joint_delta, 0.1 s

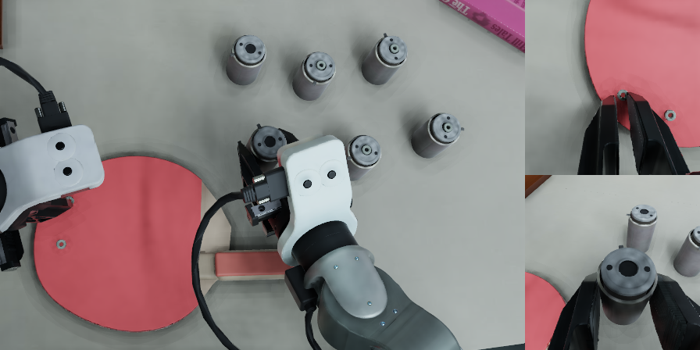R joints -19 -53 25 -23 60 23 -21, 340 -126 64, 87 30 -40, 32 -95 -1, 31. L joints -76 50 -74 2 -51 42 -32, 306 44 24, 13 -49 -86, -97 -25 -1, 7. Camera 147 -3 733, 24 -17 -96, -6 -98 16

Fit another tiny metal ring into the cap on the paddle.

R502474528472477498578497 L501499498500497503497493
